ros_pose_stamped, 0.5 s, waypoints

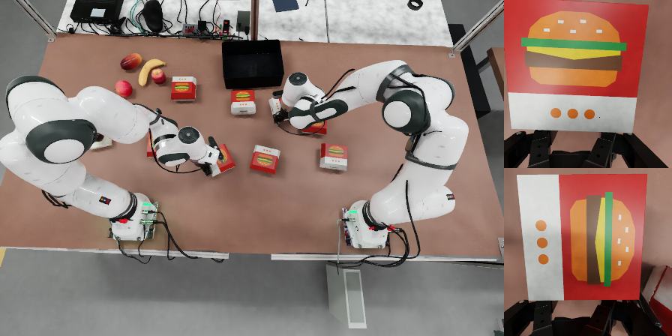R 462 -164 17, 1 0 -100, 25 -97 0, 60. L 204 222 19, -1 1 -100, -86 -51 1, 59. Camera -143 -2 1133, 30 0 -95, 3 -100 1
right_pose: {position: {x: 0.4622, y: -0.1645, z: 0.0168}, orientation: {x: -0.992, y: -0.126, z: -0.004, w: 0.000}}
right_gripper: {position: 0.0600}
left_pose: {position: {x: 0.2036, y: 0.2222, z: 0.0186}, orientation: {x: 0.869, y: -0.494, z: -0.008, w: 0.001}}
left_gripper: {position: 0.0587}

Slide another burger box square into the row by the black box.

right_pose: {position: {x: 0.4876, y: -0.1753, z: 0.0257}, orientation: {x: -0.973, y: -0.233, z: -0.001, w: -0.003}}
right_gripper: {position: 0.0604}
left_pose: {position: {x: 0.1892, y: 0.1900, z: 0.0257}, orientation: {x: 0.960, y: -0.279, z: 0.000, w: -0.001}}
left_gripper: {position: 0.0586}
